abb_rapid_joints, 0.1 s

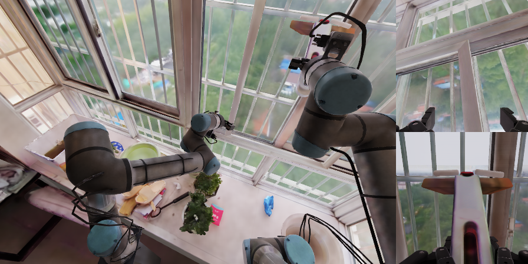R joints 96 -115 90 -139 -114 -173, 428 -311 1198, 92 -32 -24, -33 -94 0, 51. L joints 34 -75 100 -169 -72 -7, 582 -110 782, 68 -47 -57, 61 79 8, 88. Camera -112 27 1431, 67 2 -74, 6 -100 3
T_ROB_R: MoveAbsJ [96.1,-115.4,89.7,-139.0,-114.5,-173.2], vmax, fine, tool0;
T_ROB_R: g_MoveTo 50.9;
T_ROB_L: MoveAbsJ [33.6,-74.6,100.3,-169.2,-72.4,-7.0], vmax, fine, tool0;
T_ROB_L: g_MoveTo 87.6;

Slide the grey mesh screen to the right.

T_ROB_R: g_MoveTo 10.6;
T_ROB_L: MoveAbsJ [32.8,-73.0,100.3,-172.1,-70.5,-9.4], vmax, fine, tool0;
T_ROB_L: g_MoveTo 87.3;
